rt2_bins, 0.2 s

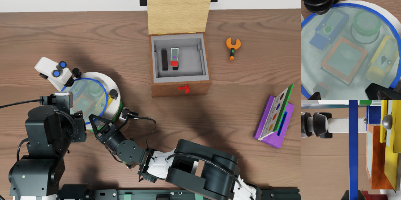R 243 217 156, 69 72 0, 0 0 -100, 4. L 228 251 239, 71 1 -70, 2 -100 1, 41. Camera 19 23 914, 35 2 -94, 0 -100 -2

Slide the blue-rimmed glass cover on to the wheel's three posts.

0 135 124 127 127 128 123 255 128 128 128 128 128 128 144
